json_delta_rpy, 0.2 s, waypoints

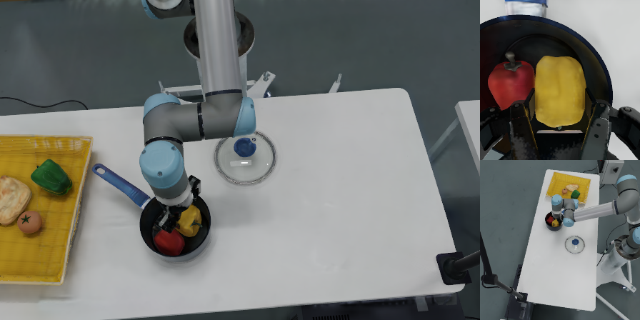R 626 237 65, 0 0 -100, -99 11 0, 62. Camera 841 521 1020, -39 -21 -90, -44 90 -2

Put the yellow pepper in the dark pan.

{"arm": {"position": {"x": 0.2, "y": 0.1, "z": 6.1}, "rotation": {"roll": 0.4, "pitch": 0.0, "yaw": -0.9}, "grip": 0.79}}
